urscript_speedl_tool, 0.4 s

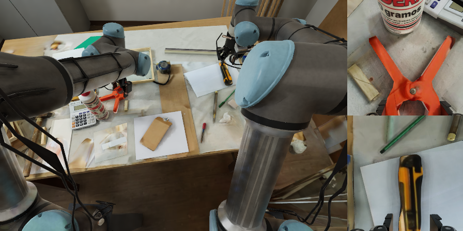R 253 696 656, 0 100 0, -99 0 -11, 50. L -274 749 524, -16 97 -21, -79 0 61, 68. Camera 766, -2 89 46, 100 2 0

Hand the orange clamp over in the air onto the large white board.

speedl(in_tool([0.092, 0.063, -0.089, -0.06, -0.13, -0.19]), a=5) # right
rq_move(108) # right
speedl(in_tool([-0.011, -0.057, -0.125, 0.06, 0.00, -0.22]), a=5) # left
rq_move(174) # left
